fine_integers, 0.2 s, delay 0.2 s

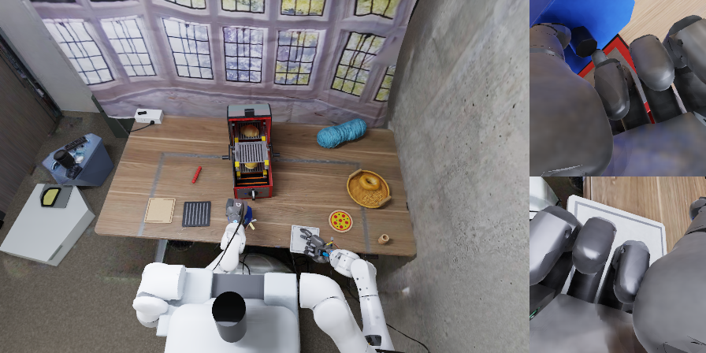R 327 -221 57, 51 85 -15, 7 13 99, 55, tips -50 -133 238, -48 -199 239, -15 -137 142, 7 -135 145, 23 -142 130. L 413 59 66, 19 16 -97, 95 20 22, 27, tips -37 145 230, -36 181 231, -12 139 145, 10 140 147, 28 145 133. Camera -161 -49 1350, 52 0 -86, 4 -100 2
32666,-22097,5738,5580,20731,17773,5456,-5014,-13294,23769,-4809,-19945,23866,-1455,-13669,14232,738,-13540,14499,2306,-14157,12972,41276,5915,6574,19183,23909,3844,2687,-3682,14542,23026,-3561,18132,23071,-1226,13916,14470,1023,14033,14668,2834,14484,13332

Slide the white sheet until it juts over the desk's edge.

30947,-22210,5114,5726,20951,17683,5759,-5005,-13315,23768,-4797,-19911,23865,-1456,-13669,14232,738,-13541,14496,2306,-14157,12971,41301,5940,6588,19178,23906,3856,3011,-3658,14599,23008,-3553,18108,23063,-1227,13917,14467,1023,14033,14668,2834,14484,13331
